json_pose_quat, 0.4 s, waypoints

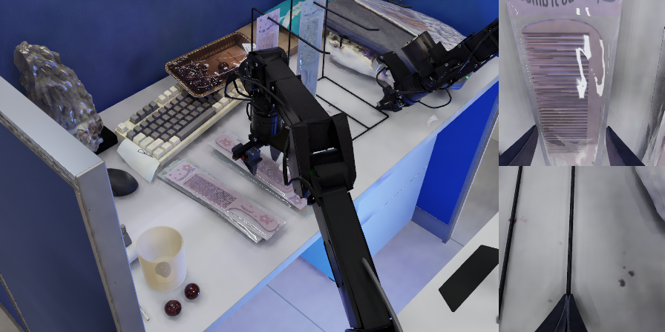R 420 -258 12, 61 10 -78, -5 -98 -17, 4. L 456 92 35, 3 1 -100, -2 100 1, 61. Camera -135 694 843, 52 -49 -70, -69 -73 0
{"right": {"position": [0.420, -0.258, 0.012], "rotation": [0.073, -0.943, 0.053, -0.321], "gripper": 0.004}, "left": {"position": [0.456, 0.092, 0.035], "rotation": [0.015, -0.009, 1.000, 0.005], "gripper": 0.061}}

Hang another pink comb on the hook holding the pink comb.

{"right": {"rotation": [0.072, -0.943, 0.053, -0.321], "gripper": 0.000}, "left": {"position": [0.441, 0.083, 0.082], "rotation": [0.006, -0.165, 0.976, -0.144], "gripper": 0.047}}
